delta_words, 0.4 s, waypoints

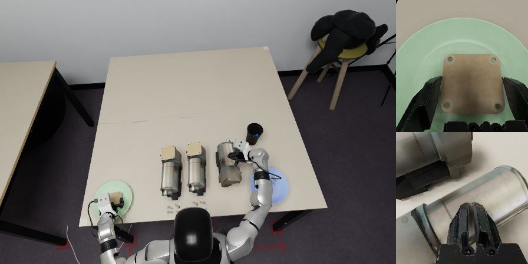R 130 1029 494, -68 65 32, 43 0 90, 4. L -421 1134 316, -15 64 76, 98 -2 21, 70. Camera 1174, -2 85 52, 100 2 0

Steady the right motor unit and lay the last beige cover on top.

R right 2 down 9 near 2 tipnear 1 cw 1 tipright 1 open 1 L left 1 up 6 away 2 tipaway 1 close 41
